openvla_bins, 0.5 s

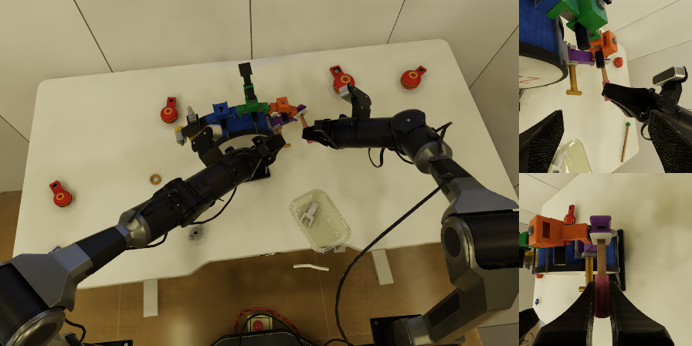R 111 -84 826, -71 -5 70, 68 16 71, 12. L 11 -46 747, 63 -43 65, 56 -34 -76, 80. Camera 868, -1 -43 -90

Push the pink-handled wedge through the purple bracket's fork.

127 124 131 128 128 128 0 128 128 128 128 128 128 205
